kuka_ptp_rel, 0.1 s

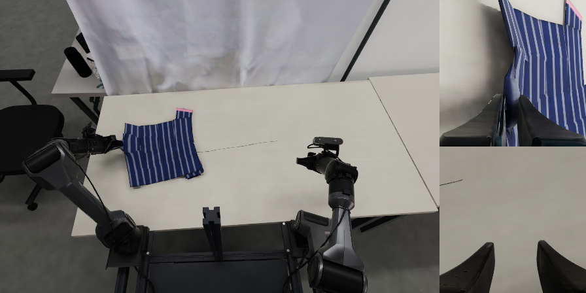R joints -19 45 -32 8 45 -13, 208 -358 176, 59 -11 -80, -19 -98 -1, 36. L joints 40 118 -65 -55 59 65, 372 402 81, 44 -56 -70, 1 -78 63, 12. Camera -175 -18 939, 51 0 -86, -4 -100 -2

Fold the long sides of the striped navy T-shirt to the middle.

R: GRIP(36.3)
L: PTP_REL {A1 0.41, A2 0.93, A3 -0.61, A4 0.10, A5 0.45, A6 0.32}
L: GRIP(0.0)
